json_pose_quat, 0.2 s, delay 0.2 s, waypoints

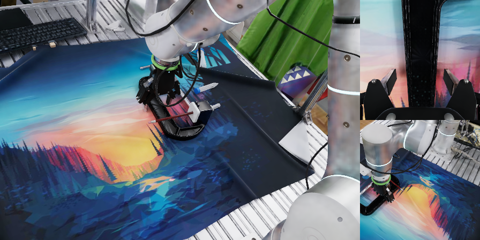R 601 -94 16, -1 -4 -100, -11 -99 4, 79. Camera -19 437 815, 48 -51 -71, -53 -82 22
{"arm": {"position": [0.601, -0.094, 0.016], "rotation": [0.022, 0.998, -0.054, -0.004], "gripper": 0.079}}

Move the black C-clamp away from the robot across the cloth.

{"arm": {"position": [0.600, -0.094, 0.014], "rotation": [0.023, 0.998, -0.056, -0.005], "gripper": 0.016}}
